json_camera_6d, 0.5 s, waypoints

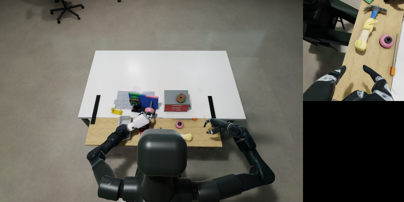R 354 185 1156, -47 59 65, -25 -80 54, 33, tips 8 90 174, 9 142 189, -5 90 119, -23 94 124, -42 95 121. L -19 95 1282, 36 -62 70, 84 -13 -53, 29, tips -14 110 164, -14 164 173, 1 110 113, 22 112 112, 38 116 113. Camera 1257, -1 -53 -85
{"right": {"position": [0.354, 0.185, 1.156], "rotation": [-0.845, -0.090, -0.527, -0.254, -0.801, 0.543], "gripper": 0.033, "thumb": [0.008, 0.090, 0.174], "index": [0.009, 0.142, 0.189], "middle": [-0.005, 0.090, 0.119], "ring": [-0.023, 0.094, 0.124], "little": [-0.042, 0.095, 0.121]}, "left": {"position": [-0.019, 0.095, 1.282], "rotation": [-0.419, -0.777, -0.470, 0.836, -0.127, -0.534], "gripper": 0.029, "thumb": [-0.014, 0.110, 0.164], "index": [-0.014, 0.164, 0.173], "middle": [0.001, 0.110, 0.113], "ring": [0.022, 0.112, 0.112], "little": [0.038, 0.116, 0.113]}}

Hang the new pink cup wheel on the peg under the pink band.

{"right": {"position": [0.354, 0.185, 1.156], "rotation": [-0.846, -0.090, -0.526, -0.253, -0.800, 0.543], "gripper": 0.038, "thumb": [0.008, 0.091, 0.174], "index": [0.009, 0.142, 0.189], "middle": [-0.005, 0.090, 0.119], "ring": [-0.023, 0.094, 0.124], "little": [-0.042, 0.095, 0.121]}, "left": {"position": [-0.017, 0.086, 1.283], "rotation": [-0.419, -0.773, -0.476, 0.836, -0.123, -0.535], "gripper": 0.000, "thumb": [-0.014, 0.109, 0.164], "index": [-0.014, 0.163, 0.173], "middle": [0.001, 0.110, 0.113], "ring": [0.022, 0.112, 0.112], "little": [0.038, 0.116, 0.113]}}
